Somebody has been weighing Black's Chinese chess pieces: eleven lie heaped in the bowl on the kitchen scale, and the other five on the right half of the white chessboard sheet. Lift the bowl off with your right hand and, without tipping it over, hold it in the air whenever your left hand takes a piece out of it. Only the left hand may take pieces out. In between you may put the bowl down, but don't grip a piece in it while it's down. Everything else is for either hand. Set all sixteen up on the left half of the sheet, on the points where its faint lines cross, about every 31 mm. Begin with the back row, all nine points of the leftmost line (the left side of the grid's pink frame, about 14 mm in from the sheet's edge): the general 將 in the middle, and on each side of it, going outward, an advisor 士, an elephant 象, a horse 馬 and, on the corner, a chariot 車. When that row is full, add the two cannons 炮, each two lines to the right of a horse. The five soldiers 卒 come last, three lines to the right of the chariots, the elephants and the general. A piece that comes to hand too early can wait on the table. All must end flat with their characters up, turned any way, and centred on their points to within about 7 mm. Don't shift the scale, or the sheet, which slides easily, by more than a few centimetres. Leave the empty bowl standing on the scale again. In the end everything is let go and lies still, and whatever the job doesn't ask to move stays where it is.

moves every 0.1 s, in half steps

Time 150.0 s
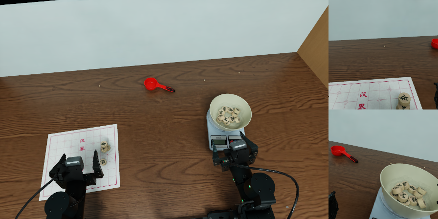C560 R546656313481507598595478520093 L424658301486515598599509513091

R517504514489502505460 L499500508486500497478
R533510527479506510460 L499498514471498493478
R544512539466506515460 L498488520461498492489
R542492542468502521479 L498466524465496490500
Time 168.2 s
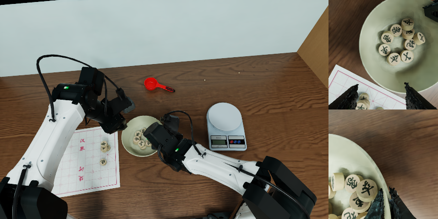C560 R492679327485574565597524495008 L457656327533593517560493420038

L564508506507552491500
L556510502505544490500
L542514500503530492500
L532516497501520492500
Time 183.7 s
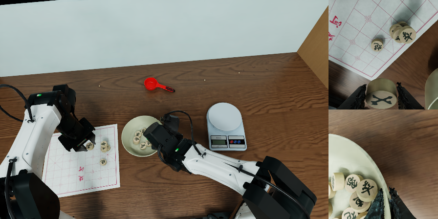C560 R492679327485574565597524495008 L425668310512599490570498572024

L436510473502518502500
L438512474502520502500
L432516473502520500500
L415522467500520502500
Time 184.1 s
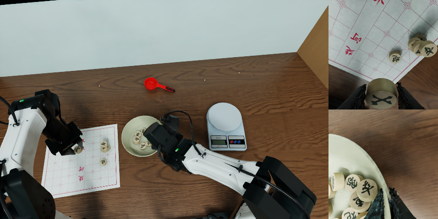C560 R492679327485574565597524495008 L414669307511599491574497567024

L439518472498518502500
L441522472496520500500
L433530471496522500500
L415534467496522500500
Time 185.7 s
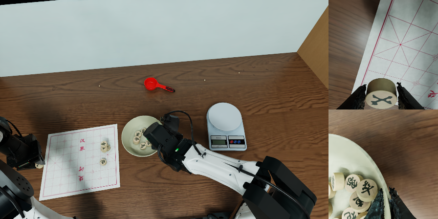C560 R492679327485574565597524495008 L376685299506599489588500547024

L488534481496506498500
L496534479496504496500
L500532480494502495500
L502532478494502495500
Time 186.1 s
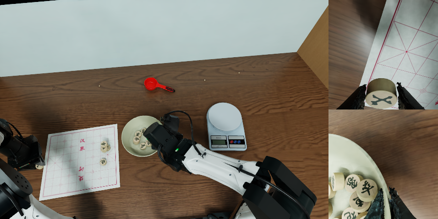C560 R492679327485574565597524495008 L374689299506599489589500545024

L502530480
L502530478
L502530480
L504524480
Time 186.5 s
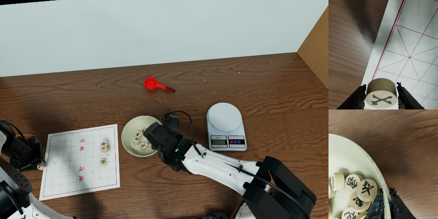C560 R492679327485574565597524495008 L373692299505599489590500544024

L504518478
L502512480
L502512480
L502512480
L502512480
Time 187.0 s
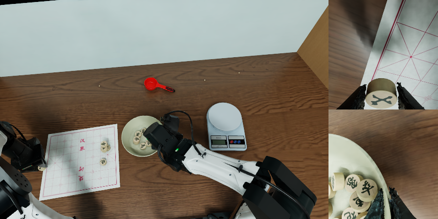C560 R492679327485574565597524495008 L374693298506599488590500544024

L502508484
L501504492
L500502496
hold
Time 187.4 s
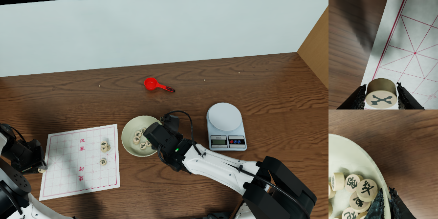C560 R492679327485574565597524495008 L374694297507599487590499544024

hold
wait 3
L498510500
L498518498498500498500
L498522496
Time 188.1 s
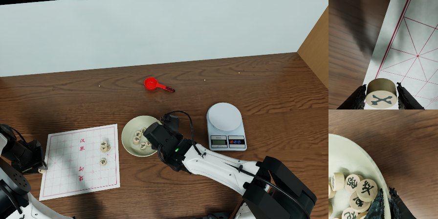C560 R492679327485574565597524495008 L374695296507599487590499544024

L500518496496500496500
L500516498
L498514500498500498500
L498512500
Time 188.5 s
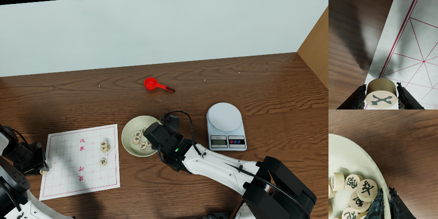C560 R492679327485574565597524495008 L373698296509599485590499544024

L500512500
L500512502498500498500
L502510500
L502506500
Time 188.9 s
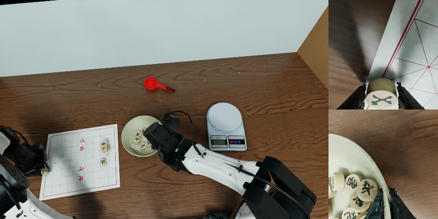C560 R492679327485574565597524495008 L374700296510598484590498544024

hold
L500498504
L500498504
L500498504
L498498504
L498498504
L498498504
L498498504
L498498504
L498498504
L498498504
L498498504502500500514
L498498504502500500510
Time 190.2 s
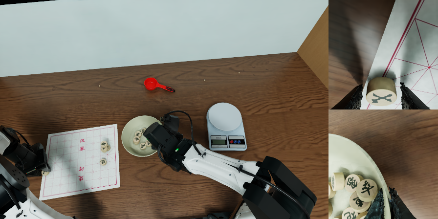C560 R492679327485574565597524495008 L374700296510598484590498544033

L498498504
L498498504
hold
hold
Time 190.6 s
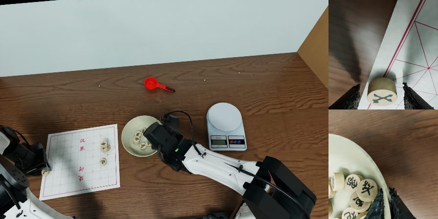C560 R492679327485574565597524495008 L373700296510598484590498544035

hold
L496480504504500504500
L491460507509500511500
L487440513515500516500
L482420516518500520500
L506410519517494516500
L530412519511488509500
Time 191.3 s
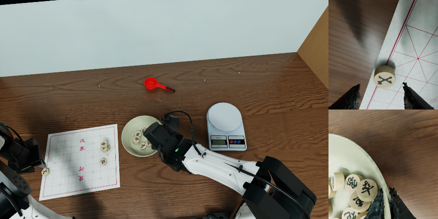C560 R492679327485574565597524495008 L372691298504599490589501545035

L560428524507480507500
L575442534509474507500
L587452533508468505500
L569468515506472501500
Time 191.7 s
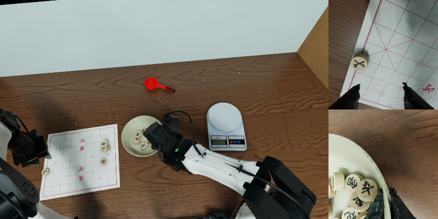C560 R492679327485574565597524495008 L381682304500600494585503552035

L576476508504470496500
L584476506502468496500
L597470512502466496500
L577474510504472496500
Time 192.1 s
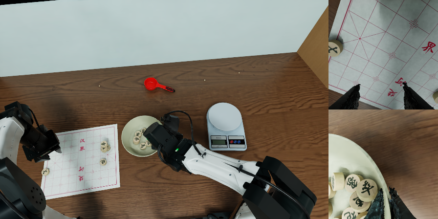C560 R492679327485574565597524495008 L390679307500600495580503560035

L576476506504468496500
L584478504502466496500
L596474508502464496500
L576478504502470496500
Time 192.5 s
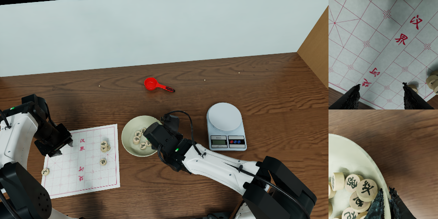C560 R492679327485574565597524495008 L402676311501600498572501569035

L572476503502468496500
L578474506502468498500
L589466513504466498500
L569468511506470499500
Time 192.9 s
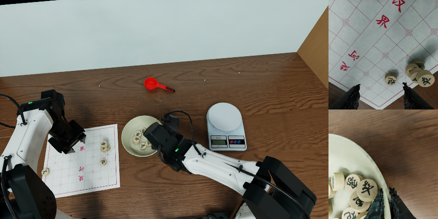C560 R492679327485574565597524495008 L415674313502600497563501578035

L565464517510468499500
L573462517510466501500
L586458521510464501500
L567462515508470501500
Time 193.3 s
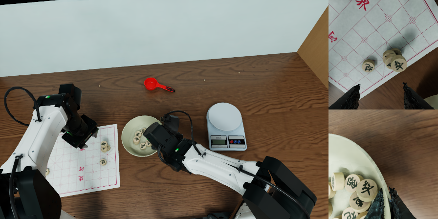C560 R492679327485574565597524495008 L426671317501600499553500584035

L563466514508468501500
L571470515506466499500
L585472519506464499500
L563482512504470500500
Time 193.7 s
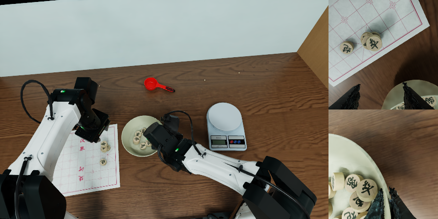C560 R492679327485574565597524495008 L438667321502600504543495590035

L561492512500468500500
L567496513498466502500
L581494518500464502500
L559494512502468504500
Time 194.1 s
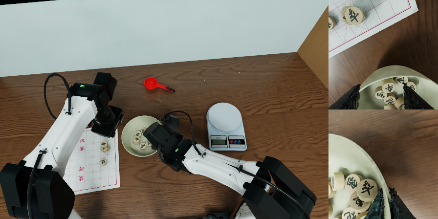C560 R492679327485574565597524495008 L449666325502600505532494595035

L555496512502466504500
L561496514501466506500
L576498520501464506500
L557500512499470506500
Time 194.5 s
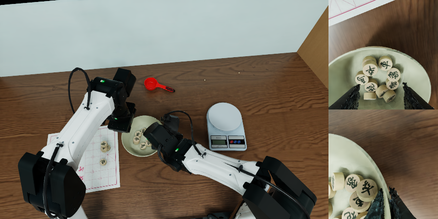C560 R492679327485574565597524495008 L459666328501600506521494598035

L547506511501470506500
L543508510501472506500
L545510511501474506500
L544510506500476504500
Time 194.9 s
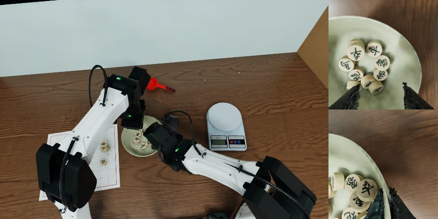C560 R492679327485574565597524495008 L469667332499600507509493599035

L526506501500482504500
L510510497500486504500
L503516494500492504500
L501522494500494504500
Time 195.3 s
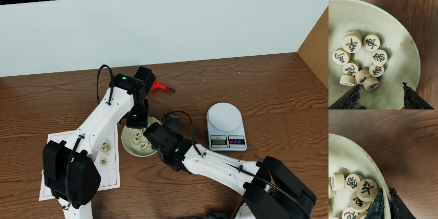C560 R492679327485574565597524495008 L471668333499600508503492600035

L501528492497496506500
L497532486495496508500
L497534486495496508500
L498536484495498506500
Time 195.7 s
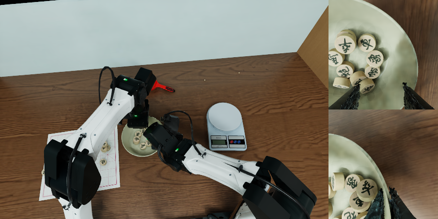C560 R492679327485574565597524495008 L471670334499600509502491600035

L500532484493498505500
L498524482493498505500
L498518482493498505500
L498516482495498506500
L500516482495498506500
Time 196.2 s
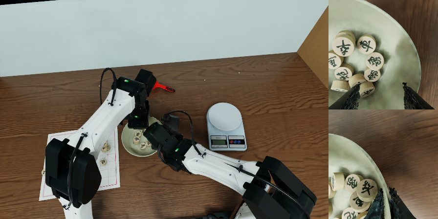C560 R492679327485574565597524495008 L471672333498600508502492600035

L500516482495498506500
L499510488
L497506494
L496502498
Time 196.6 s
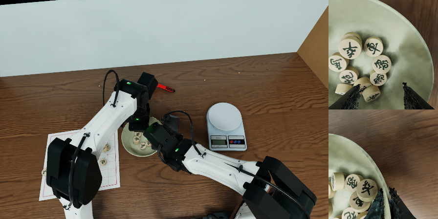C560 R492679327485574565597524495008 L471674332496600506502494600035

hold
hold
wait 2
L500518504
L499536506502500500500
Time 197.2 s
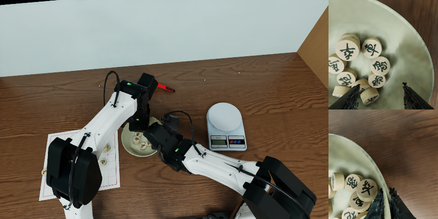C560 R492679327485574565597524495008 L471676332496600508501492600035

L498534502
L496534500
L496534502500500500500
L496534500
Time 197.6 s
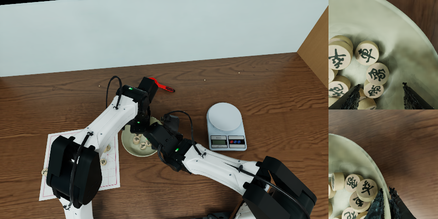C560 R492679327485574565597524495008 L471681333497600509501491600035

L494528497
L496522500
L496522502
L496522502
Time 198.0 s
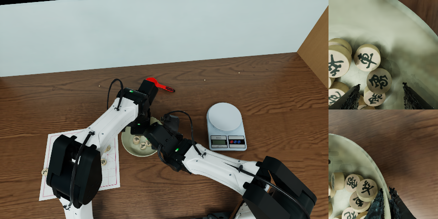C560 R492679327485574565597524495008 L471683333497599510501490600035

L496524502
L496524502
L496524502
L496524502
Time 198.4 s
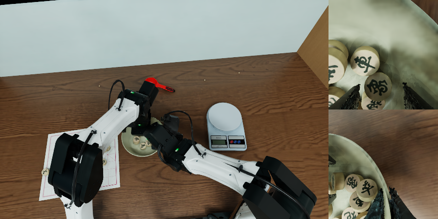C560 R492679327485574565597524495008 L472685333497599510501490600035

L496518500
L494514499
L494512499
L496510500
L496510500
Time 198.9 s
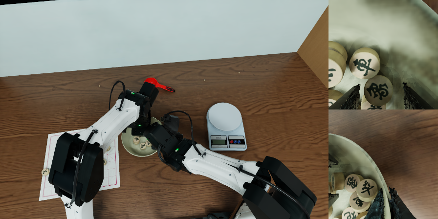C560 R492679327485574565597524495008 L472686333497600509501491600035

L496510500
L496508500
L498504500
hold
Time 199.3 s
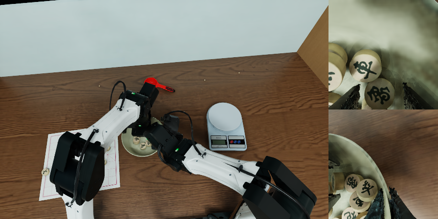C560 R492679327485574565597524495008 L471687333496600508501492600035

hold
hold
L504502498
L508502497
L506502497
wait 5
L502500500500498500495
L502500500500498500495
L500500500500498500495
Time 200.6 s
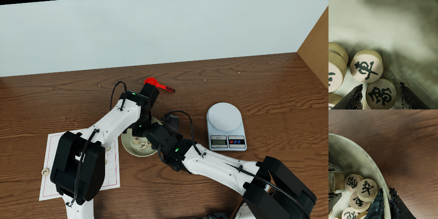C560 R492679327485574565597524495008 L472688333496600508501492600030

L500500500500498500495
L500500500500500500495
L500500500500500500495
L500500502500500500495
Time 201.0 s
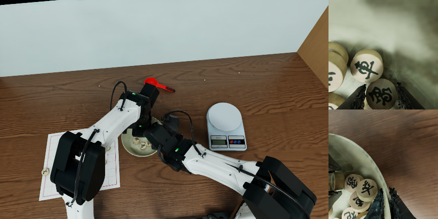C560 R492679327485574565597524495008 L472688333496600508501492600025

L500500502500500500495
L500500502500500500495
L500500500500500500508
L502490502502500498500
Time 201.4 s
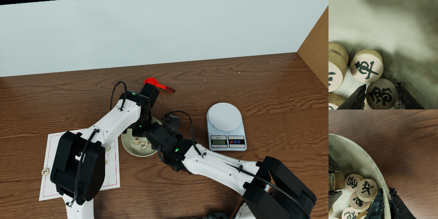C560 R492679327485574565597524495008 L472688333496600508501492600024

L502482502504500498500
L502474502506500497500
L502464502508500497500
L502446500508500497500
L502428500510500497500
L504390502511500495500
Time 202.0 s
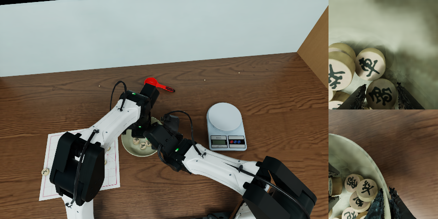C560 R492679327485574565597524495008 L471686331495600505501495600025

L507358511515500493500
L487340513519506496500
L465340507518512500500
L438380502518522506500
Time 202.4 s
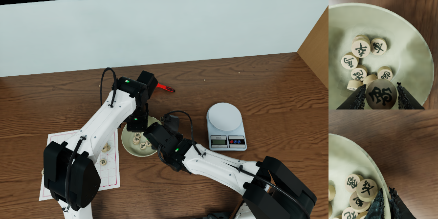C560 R492679327485574565597524495008 L469668329494600506504494600025

L419420506517528510500
L401448500513530515500
L424466494507524515500
L425476490507528515500
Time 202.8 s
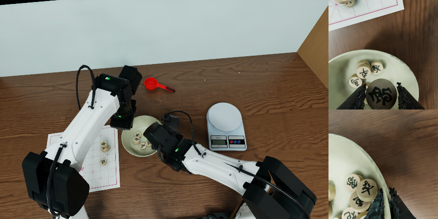C560 R492679327485574565597524495008 L458662330489599510515491598025

L419480488506530517500
L401480486508532519500
L424476492509526515500
L425480490509528515500
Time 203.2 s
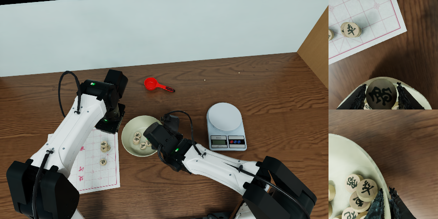C560 R492679327485574565597524495008 L447663328484598512526492596025

L421488490511530515500
L403492484510532519500
L425486486508526517500
L427488487508528517500
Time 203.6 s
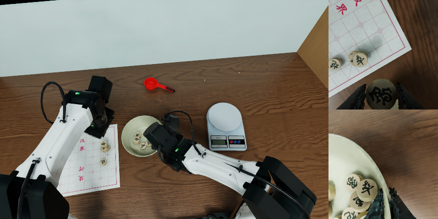C560 R492679327485574565597524495008 L435666327480596518539491592025

L423496488510528517500
L405502482510530519500
L427494485506526517500
L431496485506528517500
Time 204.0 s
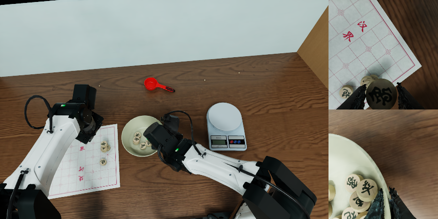C560 R492679327485574565597524495008 L424669326476594525549490587025

L427500489510530517500
L411506481510530519500
L436498481506526517500
L439500484504528517500
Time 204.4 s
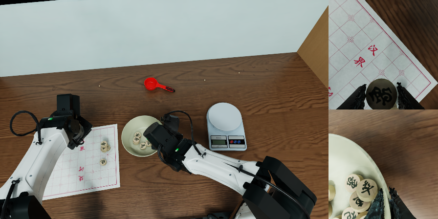C560 R492679327485574565597524495008 L412673324472591531558490581025

L435502489509532515500
L419508484508532517500
L445502484505528513500
L449502487505532513500
